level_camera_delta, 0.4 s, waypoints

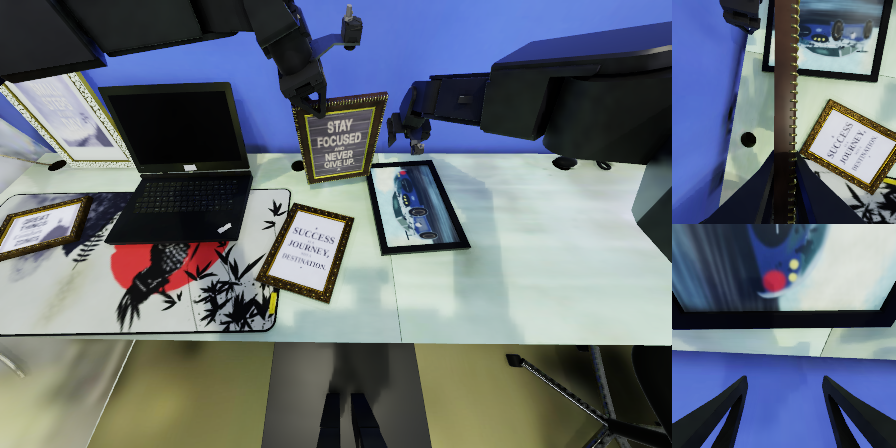R 202 423 544, -3 97 25, -100 -2 -7, 69. L -34 223 386, 32 93 17, 18 11 -98, 15. Base. Camera 495, -1 86 50, 100 1 0

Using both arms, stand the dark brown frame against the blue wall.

R501510503499500500501 L500500500500500500485 B500500500
